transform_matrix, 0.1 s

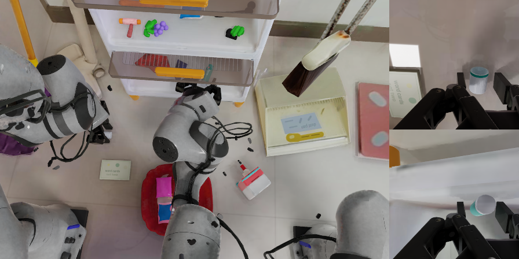R 473 -18 84, 83 -24 -51, 29 96 2, 46. L 297 281 17, -14 -13 -98, 99 0 -14, 44. Camera -2 -17 973, 33 2 -94, 7 -100 0
right matrix: -0.483 0.291 0.826 0.473 0.162 0.957 -0.242 -0.018 -0.861 0.017 -0.509 0.084; gripper: 0.046
left matrix: -0.016 0.991 -0.135 0.297 0.991 -0.002 -0.133 0.281 -0.132 -0.136 -0.982 0.017; gripper: 0.044

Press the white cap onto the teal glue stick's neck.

right matrix: -0.482 0.280 0.830 0.478 0.140 0.960 -0.242 -0.017 -0.865 -0.001 -0.502 0.082; gripper: 0.042
left matrix: -0.014 0.991 -0.135 0.295 0.991 -0.004 -0.133 0.280 -0.132 -0.136 -0.982 0.016; gripper: 0.040
